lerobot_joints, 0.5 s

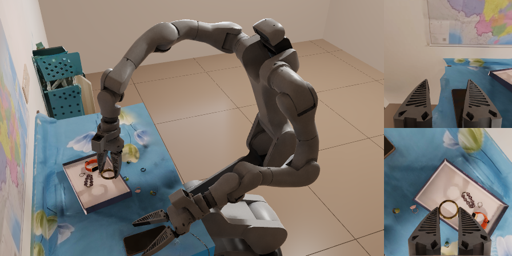R joints 37 -5 -133 -58 110 -58 13, 466 -62 59, 14 4 -99, 74 -66 8, 61. L joints 91 5 -17 -136 -7 48 -12, 423 336 95, 93 0 -38, 0 -100 0, 119. Base. Camera 525 1131 1060, -27 -78 -56, -95 33 0
{"right_j1.pos": 36.9, "right_j2.pos": -4.9, "right_j3.pos": -132.7, "right_j4.pos": -58.4, "right_j5.pos": 109.6, "right_j6.pos": -58.3, "right_j7.pos": 13.2, "right_grip.pos": 51, "left_j1.pos": 91.2, "left_j2.pos": 5.2, "left_j3.pos": -17.2, "left_j4.pos": -135.6, "left_j5.pos": -7.0, "left_j6.pos": 47.8, "left_j7.pos": -11.8, "left_grip.pos": 99, "forward.pos": 0.0, "left.pos": 0.0, "turn_left.pos": 0.0}

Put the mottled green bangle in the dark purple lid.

{"right_j1.pos": 32.2, "right_j2.pos": -0.8, "right_j3.pos": -133.9, "right_j4.pos": -50.4, "right_j5.pos": 106.6, "right_j6.pos": -57.5, "right_j7.pos": 17.2, "right_grip.pos": 46, "left_j1.pos": 91.2, "left_j2.pos": 5.2, "left_j3.pos": -17.2, "left_j4.pos": -135.6, "left_j5.pos": -7.0, "left_j6.pos": 47.8, "left_j7.pos": -11.8, "left_grip.pos": 99, "forward.pos": -0.2, "left.pos": 0.0, "turn_left.pos": 0.0}
